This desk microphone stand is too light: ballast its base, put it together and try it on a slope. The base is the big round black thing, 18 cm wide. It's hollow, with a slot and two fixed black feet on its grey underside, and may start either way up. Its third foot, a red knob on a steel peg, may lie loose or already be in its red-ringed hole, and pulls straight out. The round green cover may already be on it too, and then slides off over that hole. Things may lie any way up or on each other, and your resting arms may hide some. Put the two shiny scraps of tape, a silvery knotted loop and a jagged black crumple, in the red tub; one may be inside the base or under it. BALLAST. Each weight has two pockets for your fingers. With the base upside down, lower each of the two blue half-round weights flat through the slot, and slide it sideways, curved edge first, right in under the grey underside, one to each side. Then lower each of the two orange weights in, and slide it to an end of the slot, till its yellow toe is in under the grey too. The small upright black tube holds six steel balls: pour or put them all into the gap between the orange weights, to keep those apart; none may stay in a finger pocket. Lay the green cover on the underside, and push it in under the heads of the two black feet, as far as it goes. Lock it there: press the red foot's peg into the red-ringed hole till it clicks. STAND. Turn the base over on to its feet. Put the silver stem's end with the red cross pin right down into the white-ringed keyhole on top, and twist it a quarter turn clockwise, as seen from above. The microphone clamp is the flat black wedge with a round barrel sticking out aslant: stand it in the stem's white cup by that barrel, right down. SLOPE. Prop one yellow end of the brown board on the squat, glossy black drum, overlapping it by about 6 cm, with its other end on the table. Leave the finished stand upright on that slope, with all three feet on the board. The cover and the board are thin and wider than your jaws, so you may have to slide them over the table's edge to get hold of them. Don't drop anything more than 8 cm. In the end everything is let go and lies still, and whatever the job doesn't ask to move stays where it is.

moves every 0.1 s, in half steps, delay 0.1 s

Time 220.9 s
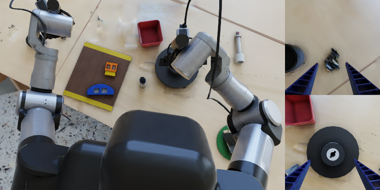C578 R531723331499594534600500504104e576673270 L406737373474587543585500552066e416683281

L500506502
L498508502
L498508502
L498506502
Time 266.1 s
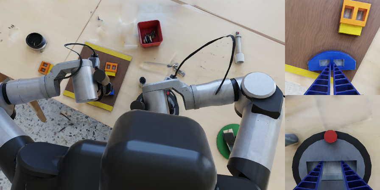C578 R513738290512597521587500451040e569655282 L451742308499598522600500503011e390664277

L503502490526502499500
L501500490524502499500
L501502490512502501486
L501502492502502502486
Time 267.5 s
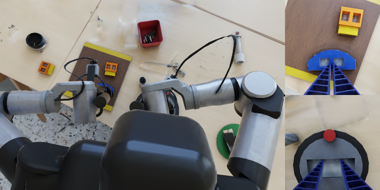C578 R512733289513597521586500450040e570652283 L451742307499593538600500502008e389665274

R511460511507488505500 L504440500498496500493
R522468516507490505500e539458492 L509424511502496498493
R531486523511484511516e562468477 L521436512494486499493
R548504533517478512516 L532444517488474497493
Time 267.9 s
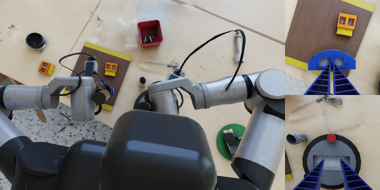C578 R517726295503595532591510461051e580646278 L454729306496595531599500511008e393661281

R557516526517480510509 L543452522488470497493e555472562
R555516522519480510500 L541460522486468500493e557462562
R557518520519480510500 L534464520486468504493
R558520518519482510500 L532468519486466504493
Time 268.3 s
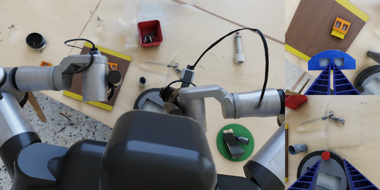C578 R529728303490588547595523478056e598643264 L462721309490598518594503534008e404657291

R562520513521484510500 L532472517489466505493e557470540
R563520505523484508500 L528474515491466507493e554460536
R563520491523486504500e553500400 L526476513493466509493
R564518481522488502500e541498401 L523480512491464511493
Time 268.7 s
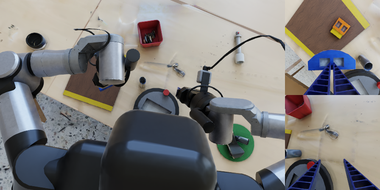C578 R541731306480578560595529494056e609641248 L467717311483598508584510554008e415652297

R561514473520490500500 L523482510491464511493e553464524
R563512465518490496500 L523480510493466511493e549458521
R555508454515490492500 L525480509495466511493
R552506446511492491500 L525484507495464511493
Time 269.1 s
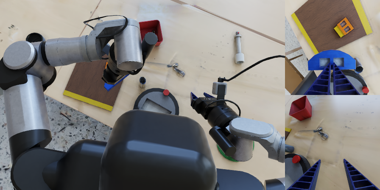C578 R553731301477567570596526507056e615637231 L472713312475597497566520572008e426647301

R537504450507494493500 L523486504495464511493
R529502457503496494500 L520488502497464512493
R522500459503496494500 L522492498497466512493
R522500461503496494500 L522494496499466512493
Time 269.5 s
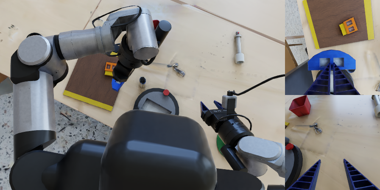C578 R560730293477564573597520513056e616632222 L477712311469594486543527586008e435643303

R524500461503496494500 L523496493501464512493e540474502
R524500461503496494500 L523498493501464512493e540474500
R524500459503496494500 L524498495501464512493
R524498459503496494500 L523498491501464512493
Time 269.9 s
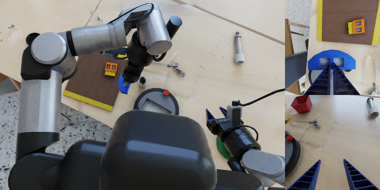C578 R565729286477562575597515517056e615628218 L482711309466591478516529594008e444640303

R526500459501498492500 L523500489501466512493
R526500461501498492500 L525500489503466510493e536478496
R524498461503496492500 L527502487503464510493e534472494
R526498459503496492500 L523502491505464511493
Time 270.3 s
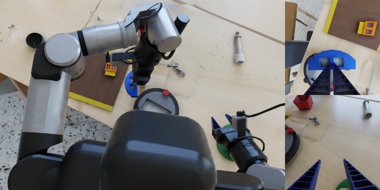C578 R569728278478560577597508521056e615623215 L487712306466589470489528595008e450639302

R524498459501498492500 L527508485505464511493
R524498459501498492500 L528510481507466509493
R522498459501496492500 L530512477509466507493e518482496
R524498459499496492500 L529514473509466507493e516478496
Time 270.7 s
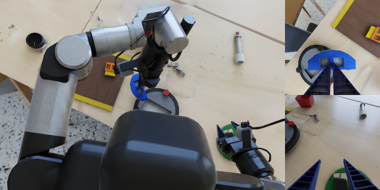C578 R574726271479560578597502524056e614620213 L493714302469588465461522589008e455638301

R522496459499498492500 L527516475511468509493
R522496457499498490500 L531518470509468505493
R520498458499498492500 L531518468509468505493
R520500460501498492500 L531520468511466505493
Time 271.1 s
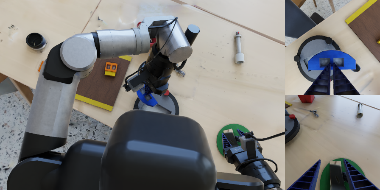C578 R578725263481560578596496527056e613617212 L499718296474590465438513578008e457636301

R518510462499496492500 L531520466511468505493
R516518462499496492500 L531520466511468505493
R511524473 L531522468511470505493
R506528481 L525522473509474505493
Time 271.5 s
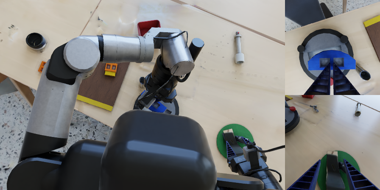C578 R581727257482561578595491529056e613618212 L506723290480592466420505560008e459636300

R505522489498500498500 L518516480506480503493
R503520492 L509518491504490502493e513490495
R501518494 L506520495e513492495
R501516494 L502518498502498502493
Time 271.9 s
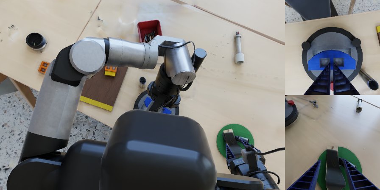C578 R581731256482561577595490530056e614622212 L509727287481592467415501553008e461636299

R502514496 L504514500
R502512496 L504512500500496502493
R502510496 L502510500
R502510496 L502510500502496500493
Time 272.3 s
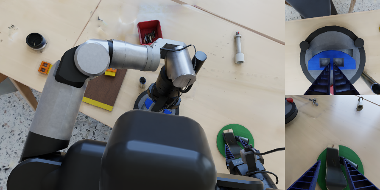C578 R581733255482561577595490530056e615624212 L509730286481592467414501551008e462637299

R500510496 L502510500e508490497
R502510496 L502508496e510490497
R502508496 L502504500
R502504496 L502502500
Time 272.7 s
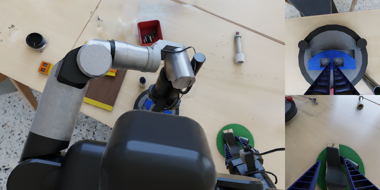C578 R581734255482561577595490530056e615626212 L509732286482593467413500550008e463636298

R500502498
R500502498
R500502498
R500502496
R500502496
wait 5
L498498502
L496494504
L495492509
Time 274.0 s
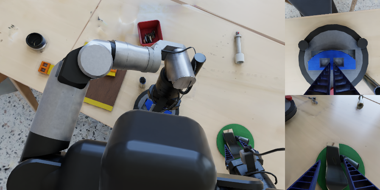C578 R581734255483561577595490529056e615626212 L509732286482593467413500550008e463636298

L497498506
L500506502
L500510500
L500512500
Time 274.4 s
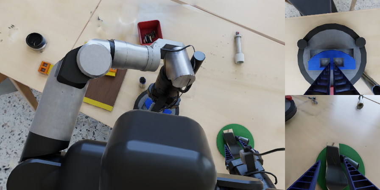C578 R581734255483561577595490529056e615626212 L509732287482593467413501550008e463636299

L498512502
L498510502
L500510502
L500512500
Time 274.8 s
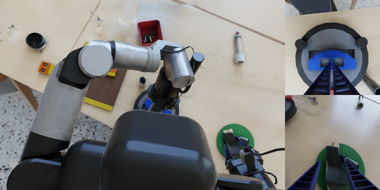C578 R581734255483561577595490529056e615626212 L509734287482593467413501550008e463638298

L498512500
L498510500
L500510500
L500512500
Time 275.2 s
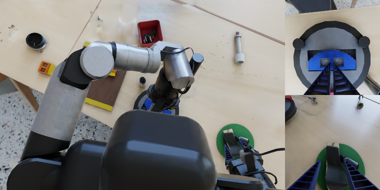C578 R581734255483561577595490529056e615626212 L509736287482593467413501550008e464639298

L498512500
L498510502
L500506502
hold
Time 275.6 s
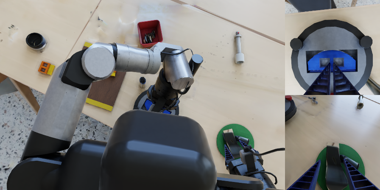C578 R581734255483561577595490529056e615626212 L509737287482593467413501550008e464640298

hold
hold
L498500500500498500514
L498498500500498500513
L493498489500500500509
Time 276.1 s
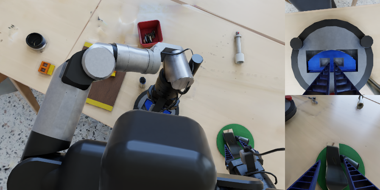C578 R581734255483561577595490529056e615626212 L509737287482593467413500549019e464640298

L485500475
L483500472
L481498472
L493482491
